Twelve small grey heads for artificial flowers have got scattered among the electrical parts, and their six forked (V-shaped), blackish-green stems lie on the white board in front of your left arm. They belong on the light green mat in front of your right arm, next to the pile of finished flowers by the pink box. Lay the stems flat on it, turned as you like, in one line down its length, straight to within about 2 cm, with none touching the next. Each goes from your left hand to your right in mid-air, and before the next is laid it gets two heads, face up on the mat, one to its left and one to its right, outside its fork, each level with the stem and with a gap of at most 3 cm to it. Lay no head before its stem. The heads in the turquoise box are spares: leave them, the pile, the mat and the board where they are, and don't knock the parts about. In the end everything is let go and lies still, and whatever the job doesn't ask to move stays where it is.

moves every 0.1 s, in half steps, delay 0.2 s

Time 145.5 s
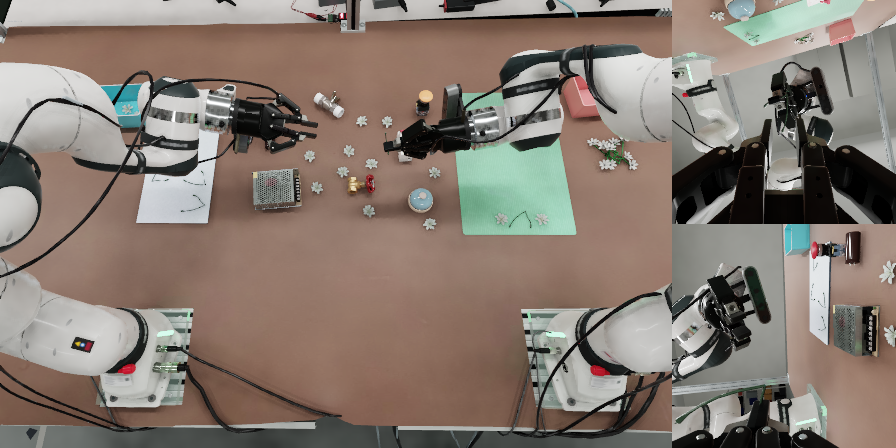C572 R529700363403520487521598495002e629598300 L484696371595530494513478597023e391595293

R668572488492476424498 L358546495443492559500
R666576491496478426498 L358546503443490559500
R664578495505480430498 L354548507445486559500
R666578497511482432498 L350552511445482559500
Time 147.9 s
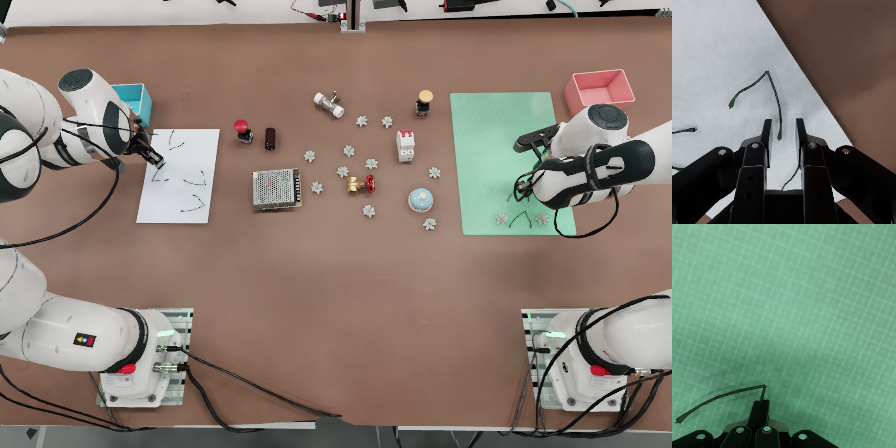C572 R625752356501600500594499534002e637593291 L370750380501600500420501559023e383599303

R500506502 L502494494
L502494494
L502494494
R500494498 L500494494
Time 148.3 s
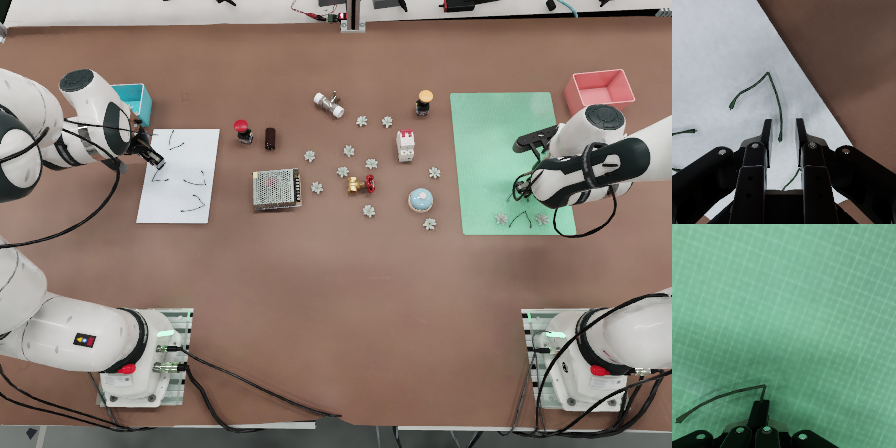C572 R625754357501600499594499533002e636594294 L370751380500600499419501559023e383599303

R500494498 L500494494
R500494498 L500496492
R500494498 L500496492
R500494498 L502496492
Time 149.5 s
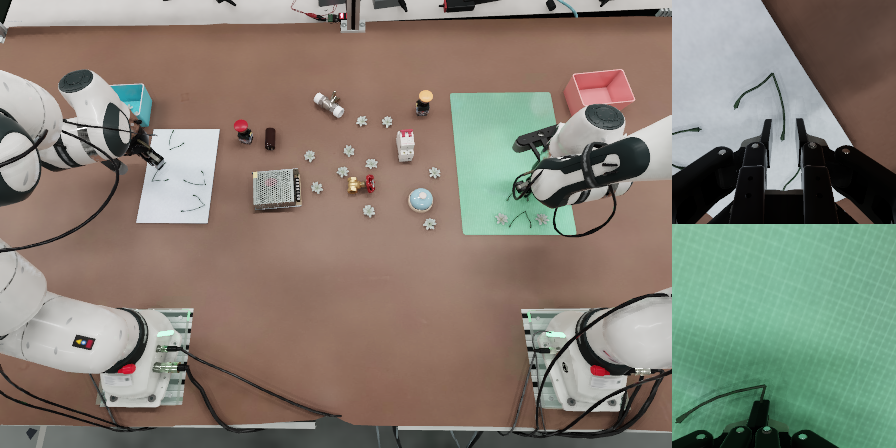C572 R625754357501600500594499533002e636594294 L370749379500600500418500558023e384598302

R500500494
R500500492
R500500494
R500500494
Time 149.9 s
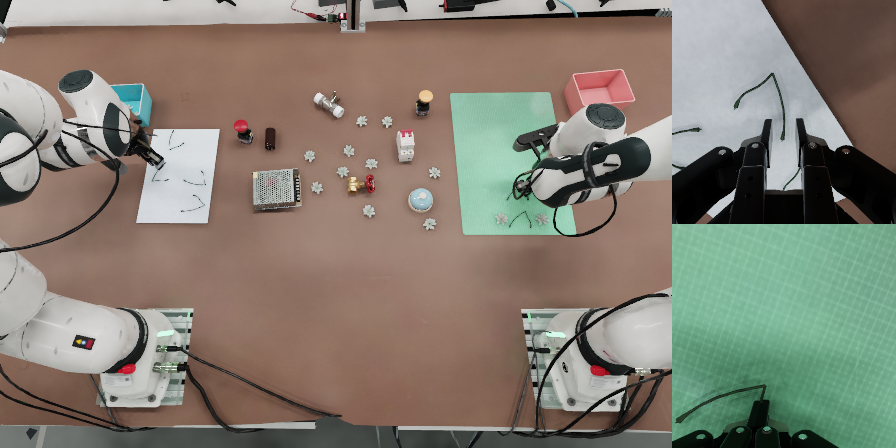C572 R625754358501600500594499533002e636594293 L370749379500600500418500558023e384598302

hold
hold
hold
hold
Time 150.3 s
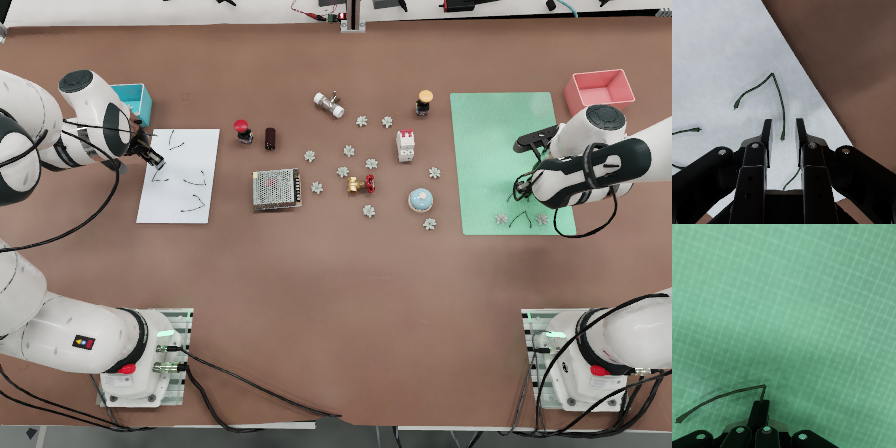C572 R625754357501600500594499533002e636594293 L370749379500600500418500558023e384598302

hold
R500500500498498500540
R500498500498498500540
R484478500500500500540
R470458499500500500540
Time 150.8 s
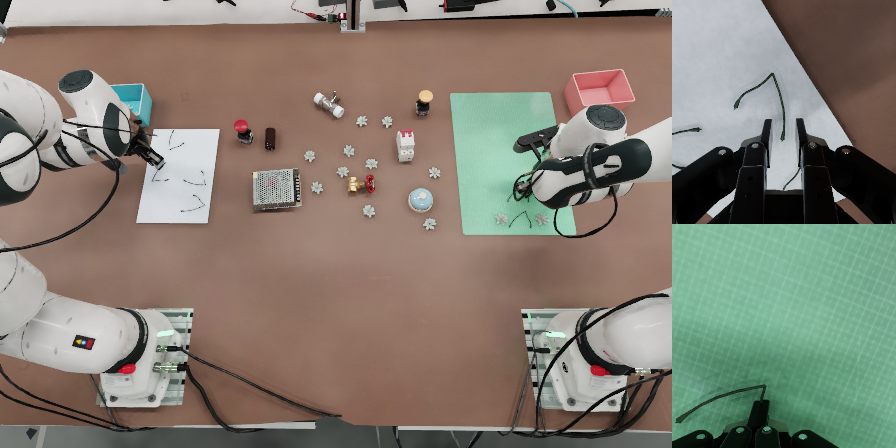C572 R625754356501600499594499533008e636593292 L370749379500600500418500558023e384598302

R420442496500504500540
R376434491500506500540
R334440487502508500537
R310450484502508500525
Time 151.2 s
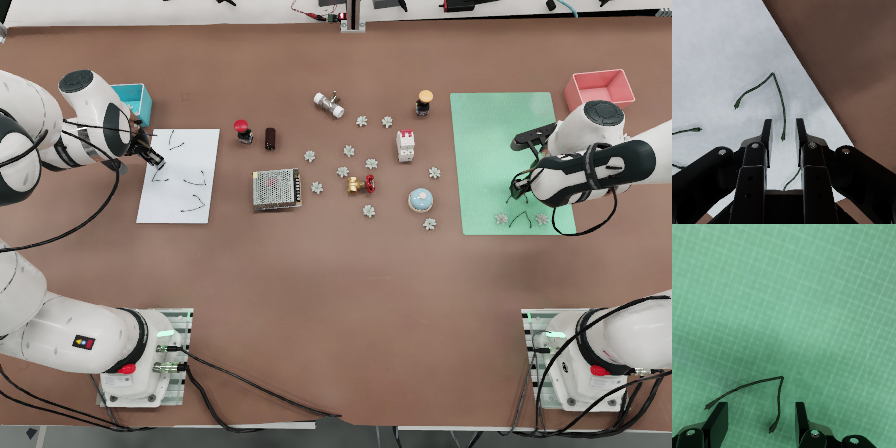C572 R621749356501600499595499533057e636592288 L370750379500600500418500558023e384598302

R304464484500508500513
R304474486498510502500
R306480490498510502500
R304484494498510502500
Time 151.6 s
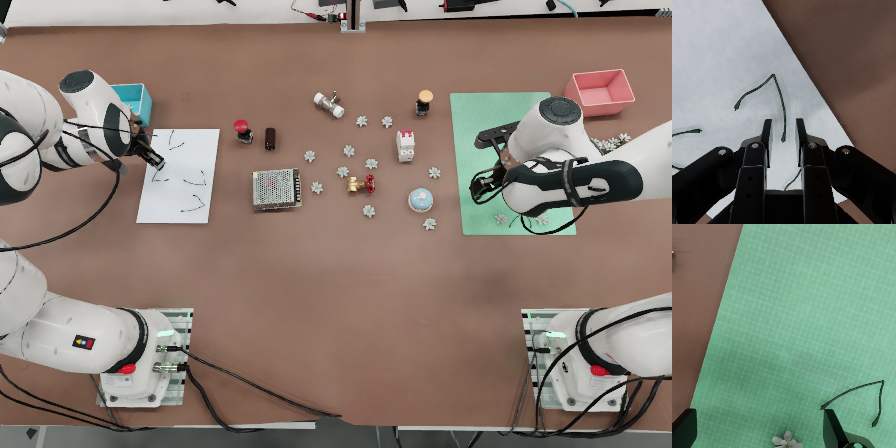C572 R594741352501600500596499529088e632590281 L370750379500600500418500558023e384598302

R300492494496510500500
R294500494494510500500
R288512494494512502500
R284520493494512502500
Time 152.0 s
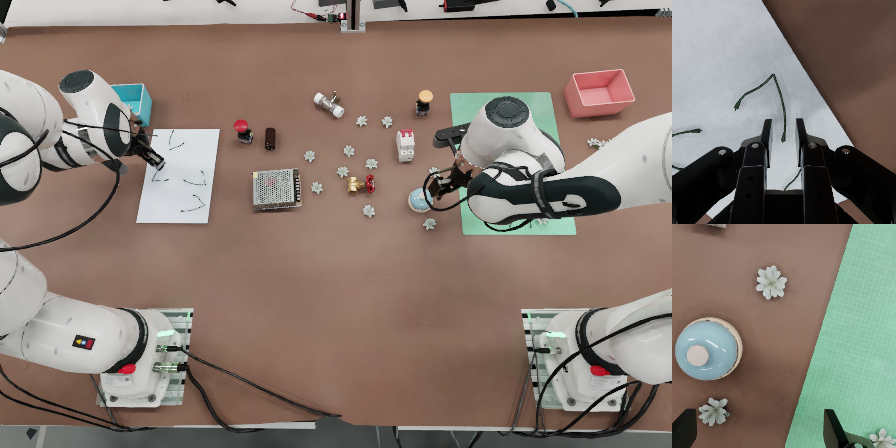C572 R568733349501600502597498525088e627591281 L370750379500600500418500558023e384598302

R288548492492510502500
R292574492492510500500
R328610494492508500500
R362636499492508500500
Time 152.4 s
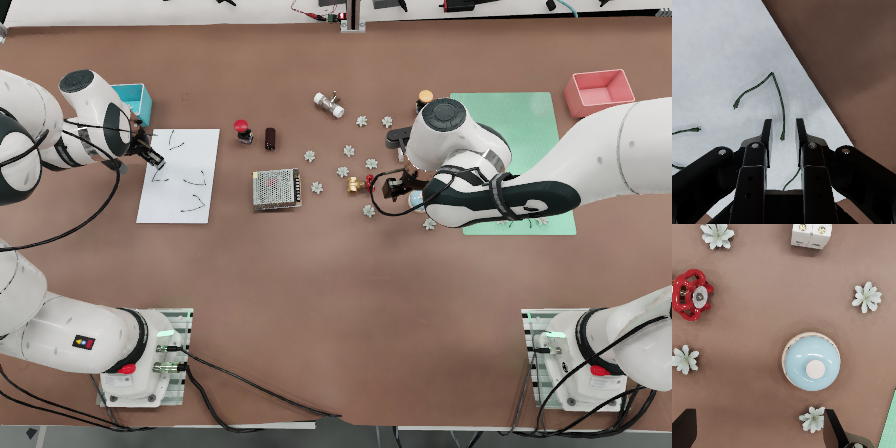C572 R540731346501600503598499520088e618595287 L370750379500600500418500558023e384598302

R412638504492506498500
R442626511496504500500
R462600513
R472576511
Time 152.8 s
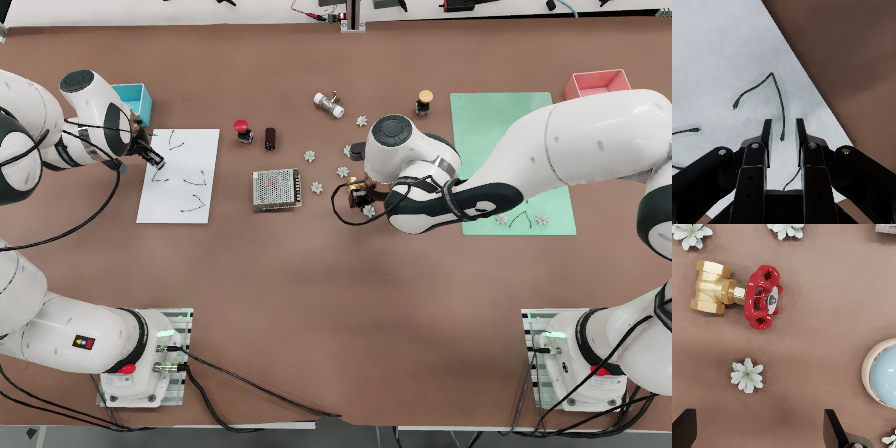C572 R523743344501600500598499518088e606605298 L370750379500600500419500558023e384598302

R476554505
R476540503
R476534501
R476534501
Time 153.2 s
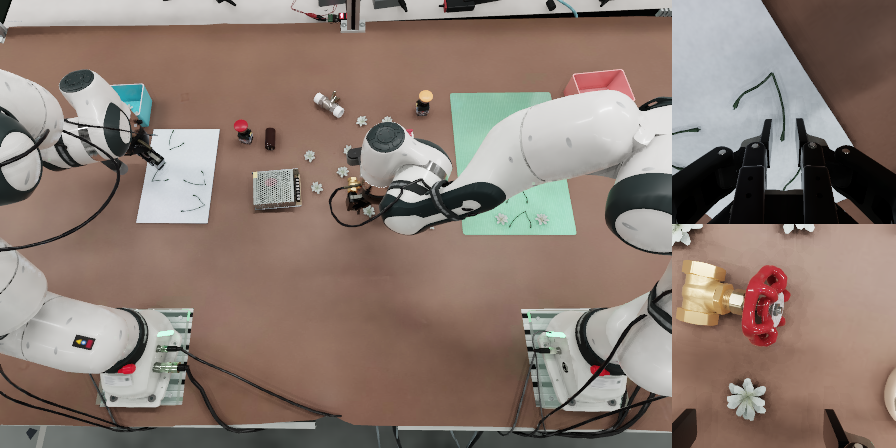C572 R522751345501600499598499517088e602609302 L370750379500600500419500558023e384598302

R478536502
R480536500
R482536500
R486530500
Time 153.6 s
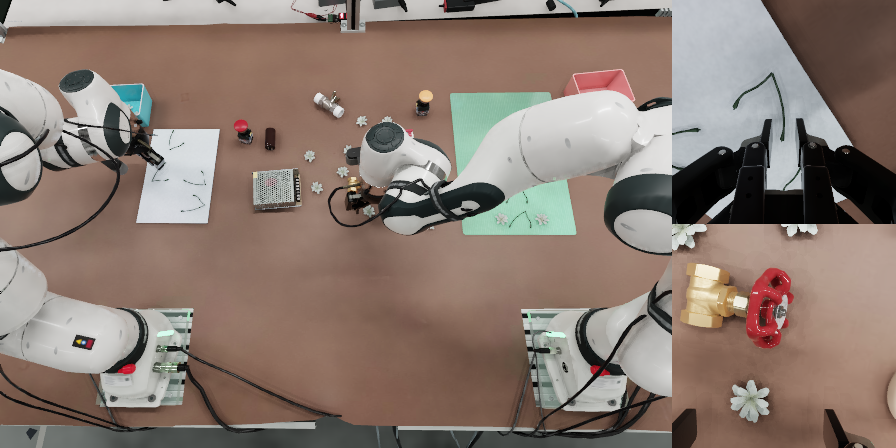C572 R521751345501600500599499517088e602610302 L370750379500600500418500558023e384598302

R490520502
R496508502
R500496502
R504492500
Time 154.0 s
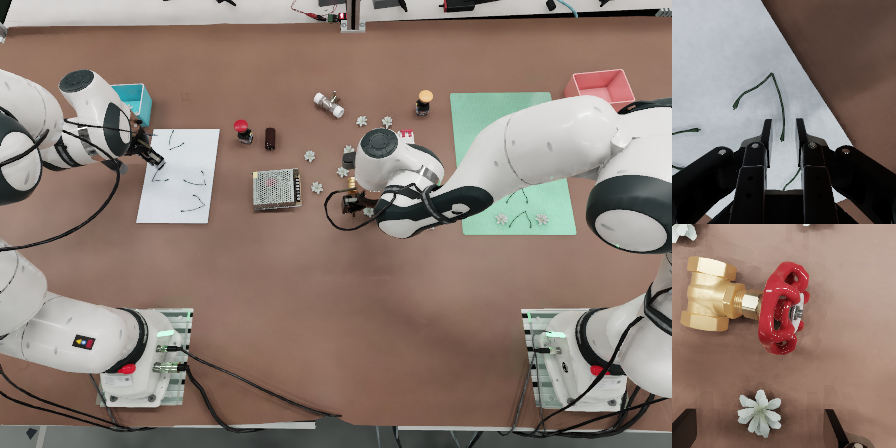C572 R519756345501600499599499517088e599613303 L370750379500600500418500558023e384598302

R504490498
R506492498
R506492498
R506492498
R506492498
R506492498
R508494496
R508496496
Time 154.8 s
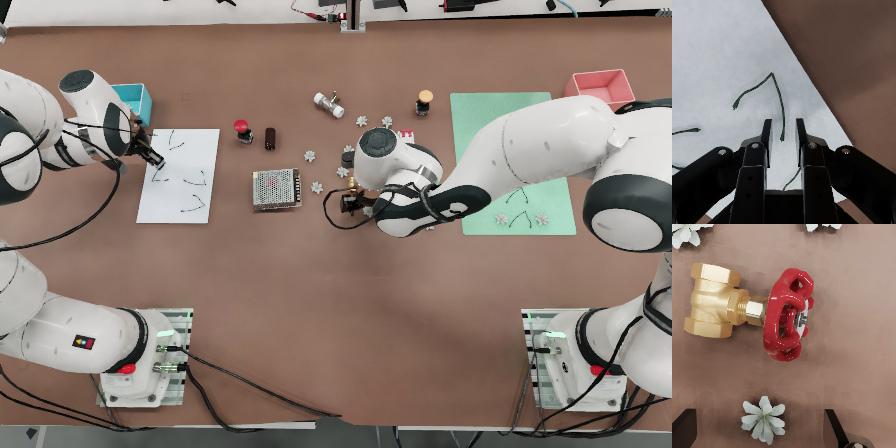C572 R518756346500600500599500517088e598613303 L370750379500600500418500558023e384598302

R510498494
R508500494
R506500496
R504500498
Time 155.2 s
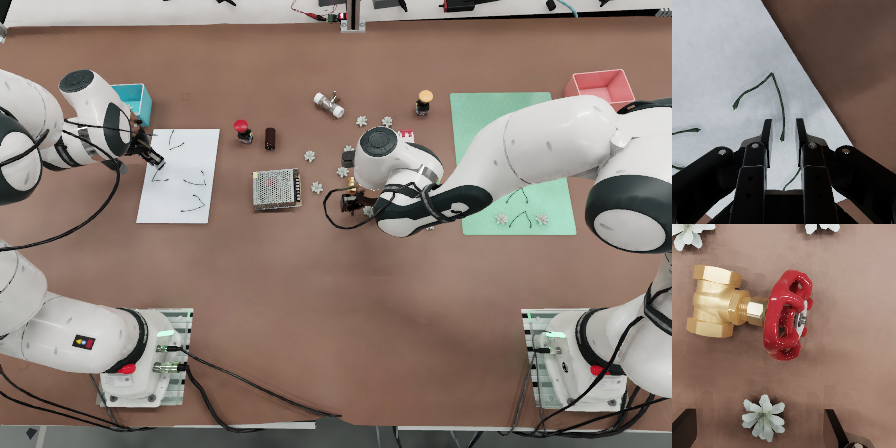C572 R518755346500600500599500517088e599613303 L370750379500600500418500558023e384598302

hold
hold
hold
hold
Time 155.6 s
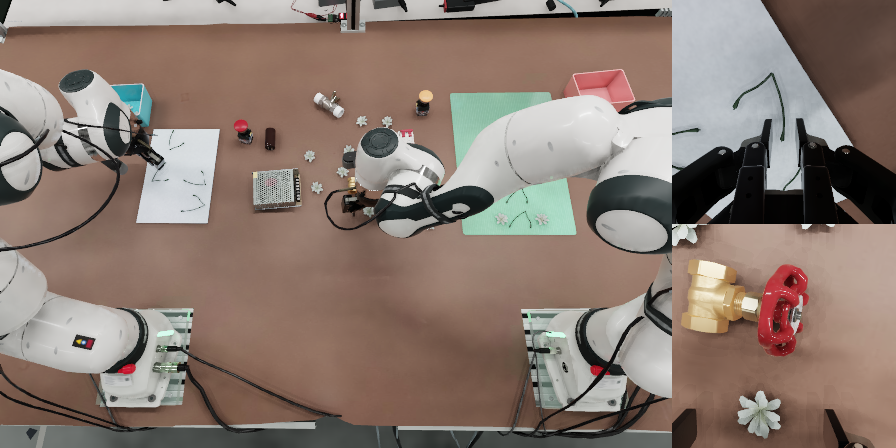C572 R519755345501600500599499517088e599612303 L370750379500600500419500558023e384598302

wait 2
R498500500498500500460
R496500500498500500460
R496500500498500500460
R494500500500500500460
R494500502500500500460
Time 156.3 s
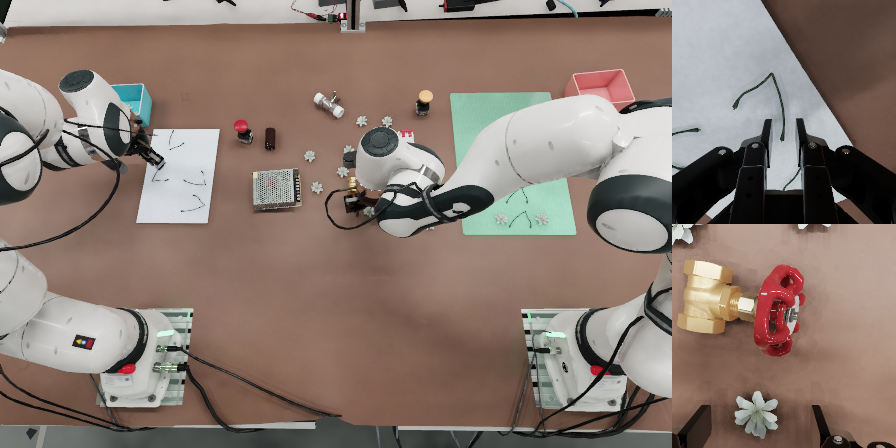C572 R519755345501600499599499517064e599612303 L370750379500600500419500558023e384598302

R494500502500500500460
R494500502500500500463
R496502502500500500476
R498478502500500500476
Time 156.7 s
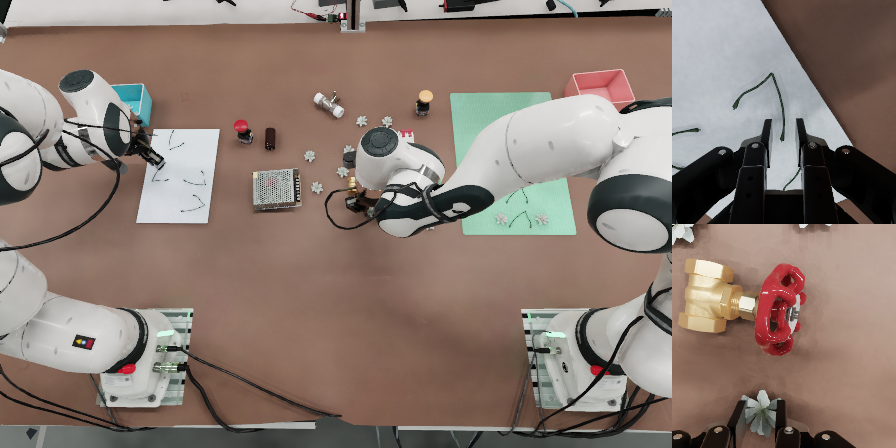C572 R519755345501600499599499517024e599612303 L370750379500600500419500558023e384598302

R502456502500502500476
R528416503500508500490
R556386503500516502490
R608390504498528502490
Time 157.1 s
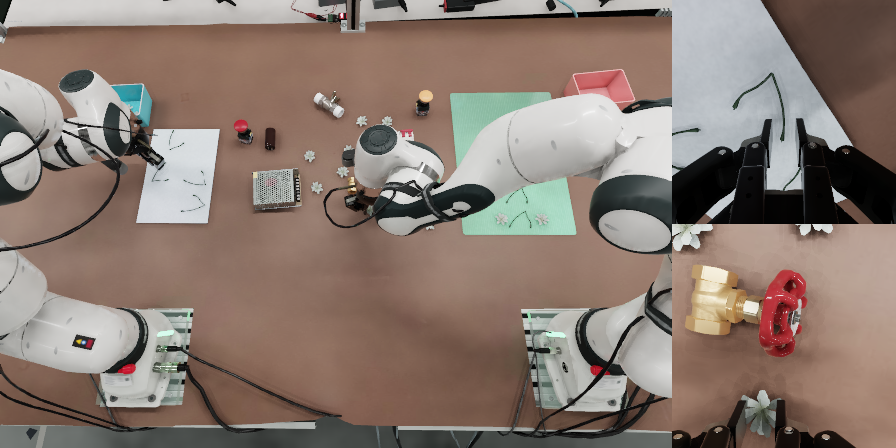C572 R519752346501600500599499516024e601611302 L370750379500600500419500558023e384598302

R652406501498536502490
R688446498498544502490
R702480494500548502490
R702504496500550502490
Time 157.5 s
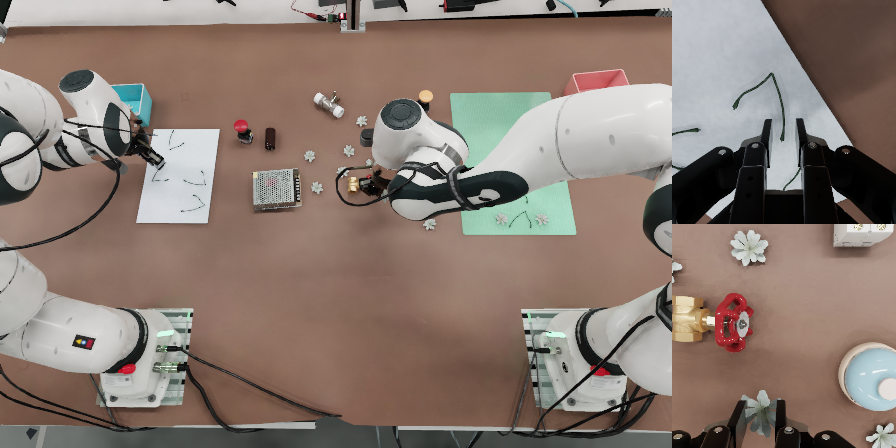C572 R531737350501600499600499504024e610602296 L370750379500600500419500558023e384598302

R696518498502552504490
R688520500504552504490
R684520504504552506490
R682516504504552506490
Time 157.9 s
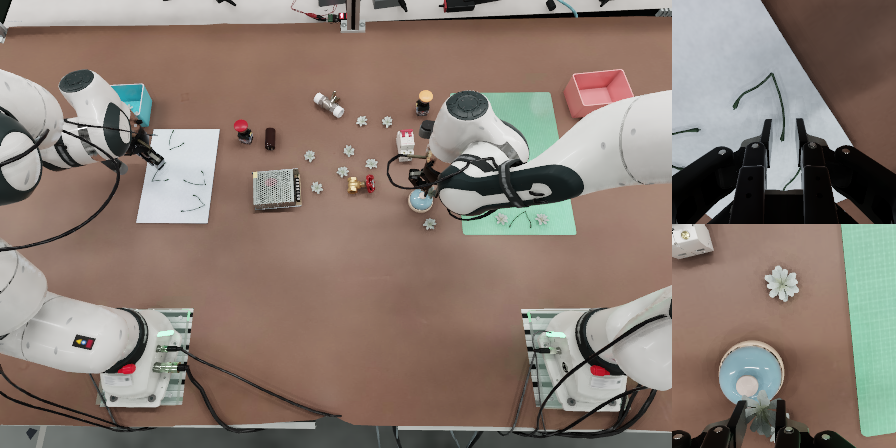C572 R561737351503600497598496481024e622594288 L370750379500600500419500558023e384598302

R680512506506554506490
R680512508506552504490
R678512508506552504490
R676514510506552504490
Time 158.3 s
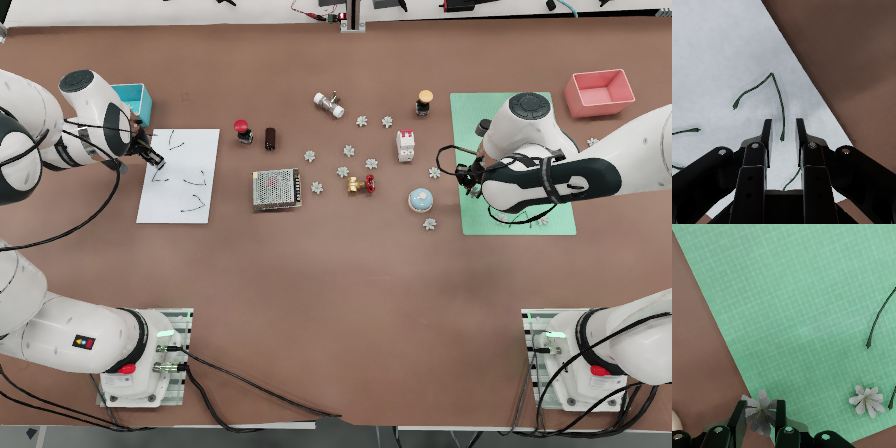C572 R589742353503600496590496457024e630591284 L370750379500600500419500558023e384598302

R674518510506552506490
R654524509506546506490
R636528509506540504490
R596532508506528504490
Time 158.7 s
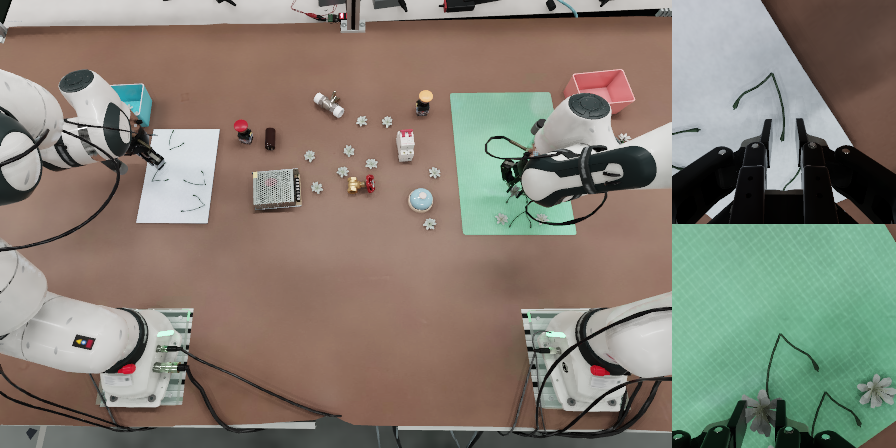C572 R617745355502600496576496435024e636590284 L370750379500600500419500558023e384598302

R566538507506520502490
R536542507506510502490
R518544506504504502490
R510538506
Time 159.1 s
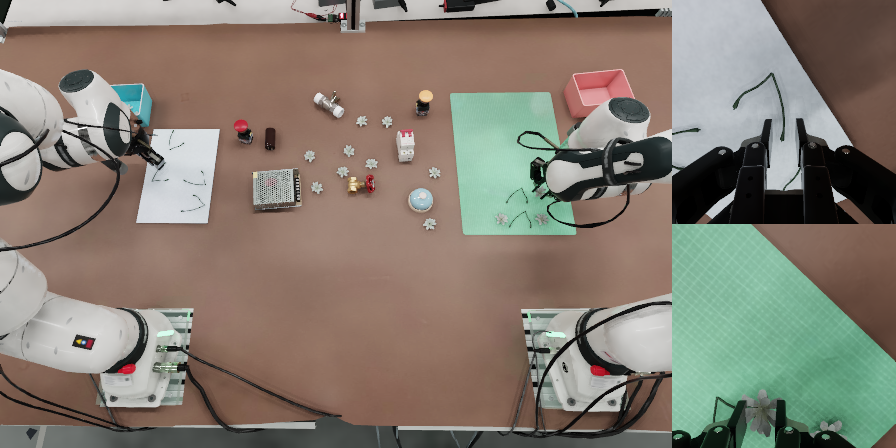C572 R632748355500600497565498424024e639591285 L370750379500600500419500558023e384598302

R508532508
R508522510
R506516512
R504512514
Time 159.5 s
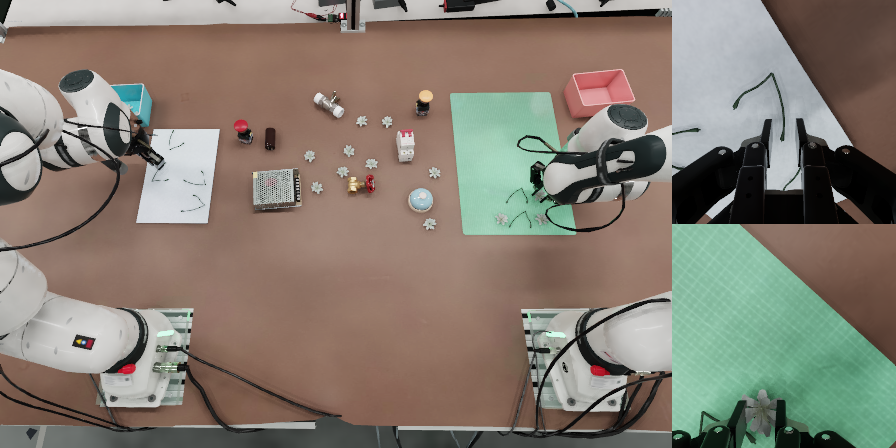C572 R634752354500600497563498423024e638592289 L370750379500600500419500558023e384598302

R504510514
R504510514
R504510514
R504510510
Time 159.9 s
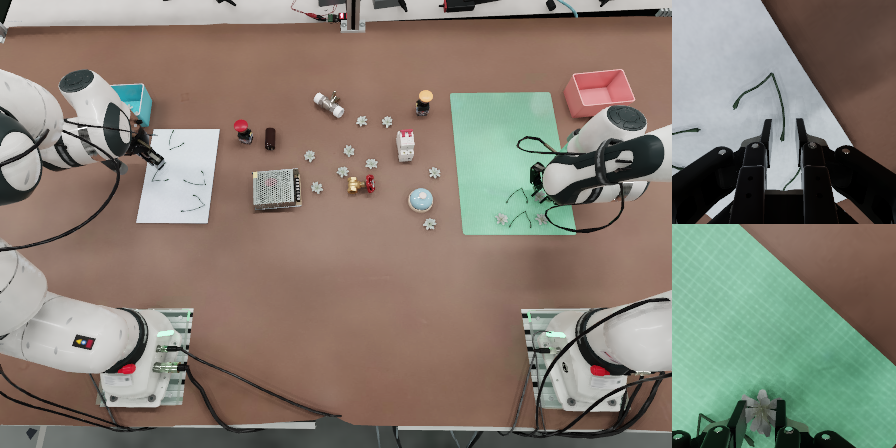C572 R634753355500600497563498423024e638592290 L370750379500600500419500558023e384598302

R504508506
R502504504
R502502504
hold
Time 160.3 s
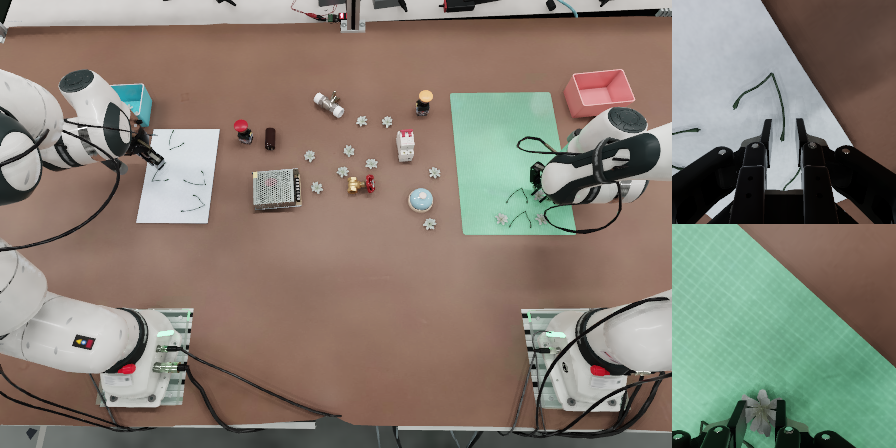C572 R634754356500600499564499423024e638593292 L370750379500600500419500558023e384598302

hold
hold
hold
hold
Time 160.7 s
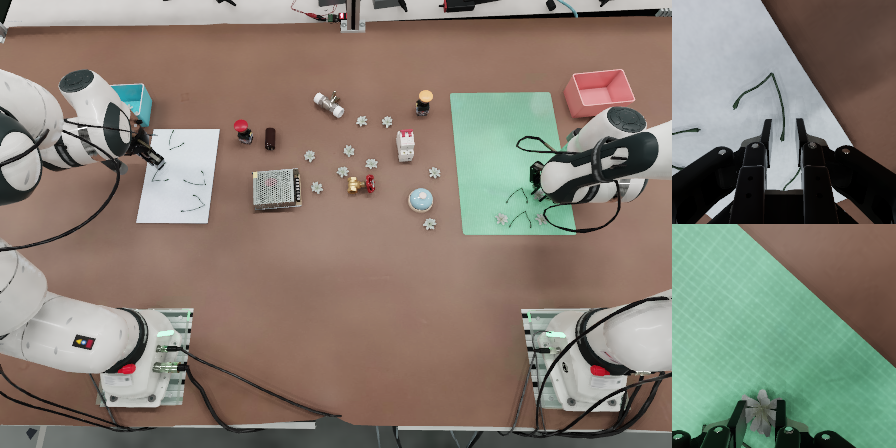C572 R634754356500600499564499423024e637593293 L370750379500600500419500558023e384598302

R500496498500500500540
R500496498500500500540
R488478500500502500540
R474460499500502500540
R428444500500506500540
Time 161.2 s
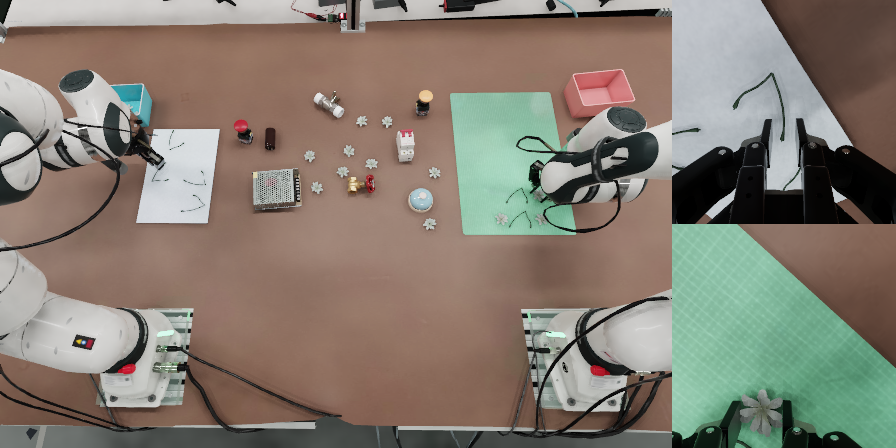C572 R634754356500600499564499423039e637593292 L370750379500600500419500558023e384598302

R386430500500508500531
R344430499500512500519
R324438496500512498506
R320450496500514498500
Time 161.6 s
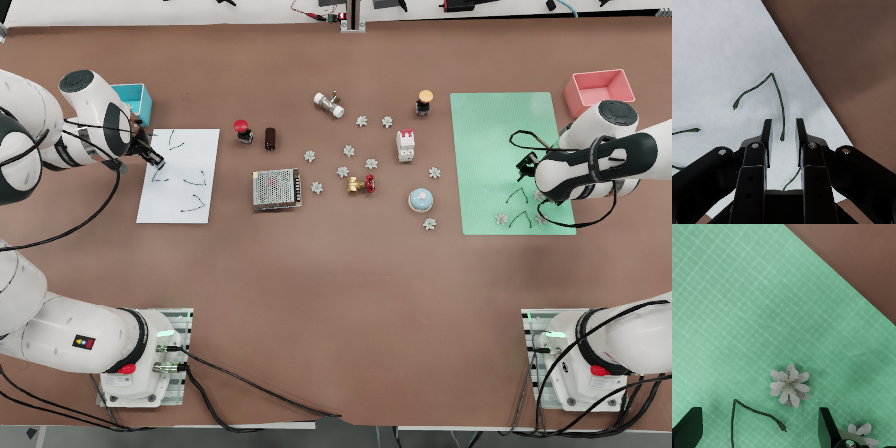C572 R625750358499600499562500422085e636592289 L370750379500600500419500558023e384598302

R324462498498514496500
R330470502498514496500
R332476506498514494500
R332486510498516494500
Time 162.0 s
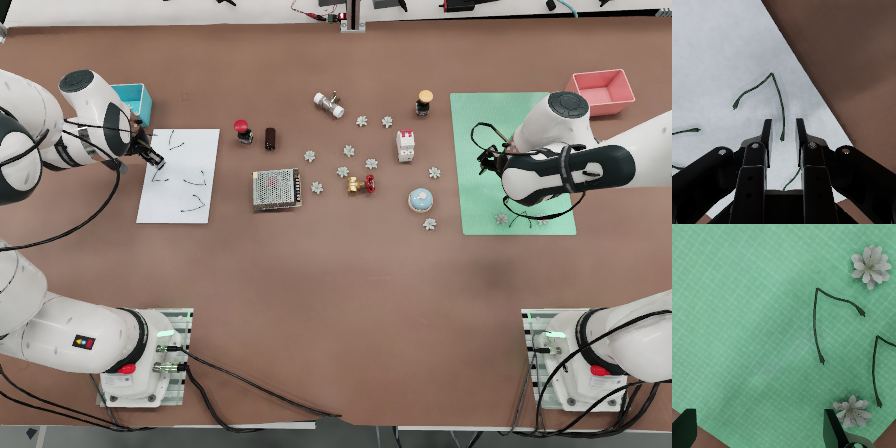C572 R597742358497600500558501419088e631591285 L370750379500600500419500558023e384598302

R330494512498516494500
R328498514498516494500
R328498516498516494500
R326498518498516494500
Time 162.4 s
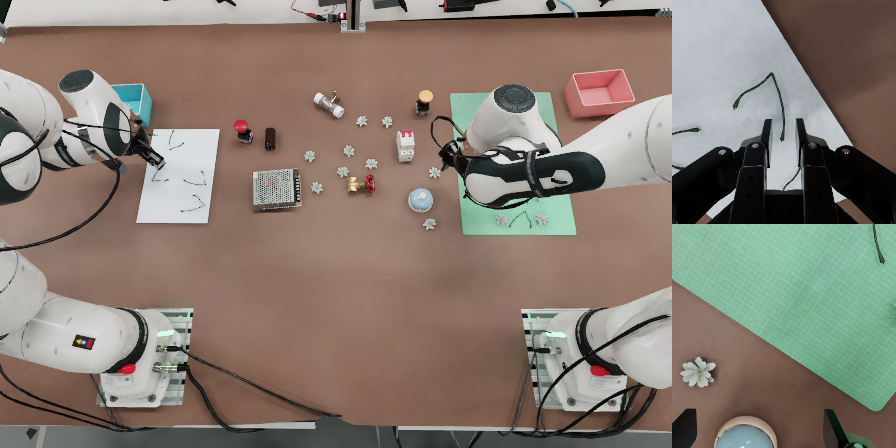C572 R570738358497600500553502415088e625593287 L370750379500600500419500558023e384598302

R326496518498516492500
R324494520498516492500
R324494520500516492500
R321496522500516492500
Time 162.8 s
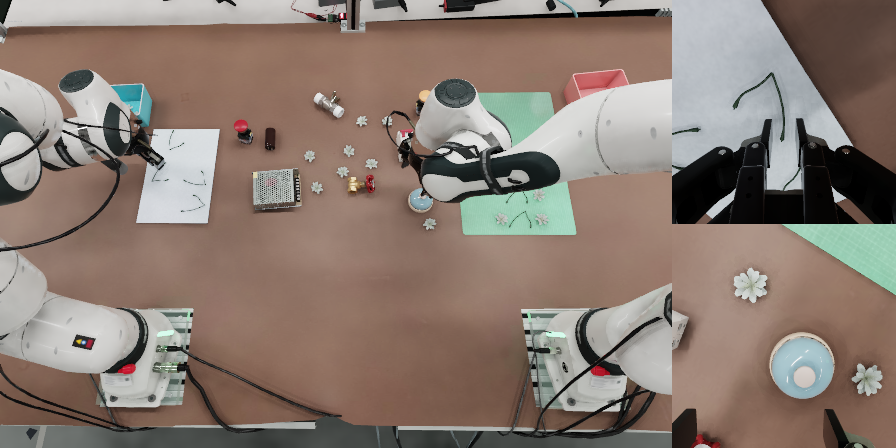C572 R544736359496600499548501412088e615599293 L370750379500600500419500558023e384598302

R321498522502516492500
R321506524502516492500
R321514526502516492500
R329544528502516492500
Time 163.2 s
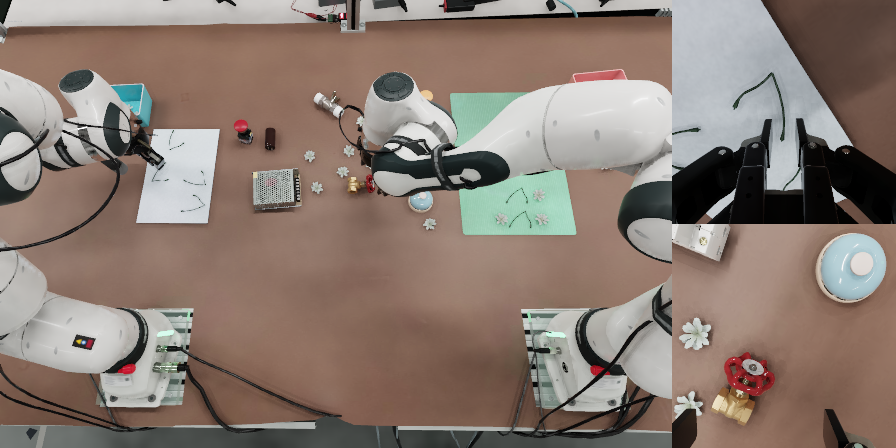C572 R517733360496600498543499410088e603607299 L370750379500600500419500558023e384598302

R337570531504516492500
R377596531506514492500
R411612530506512492500
R451600527506510492500
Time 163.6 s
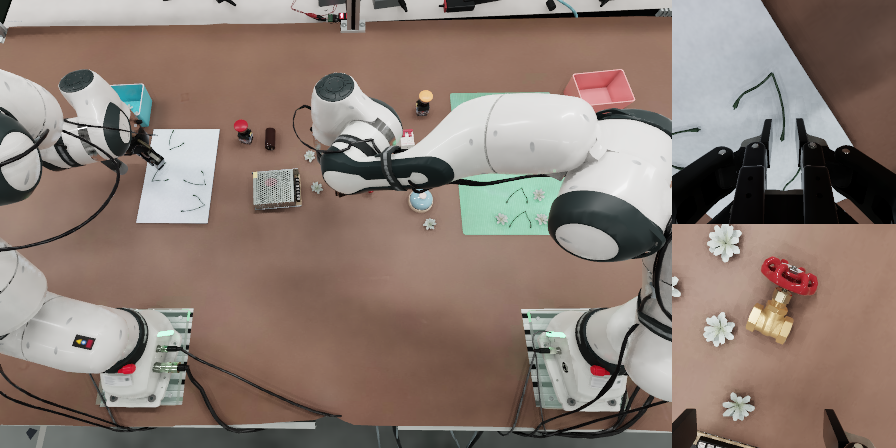C572 R492737360496600496538498407088e589622303 L370750379500600500419500558023e384598302

R477578526506508492500
R489548524508506492500
R496526520508506494500
R498508514510506494500
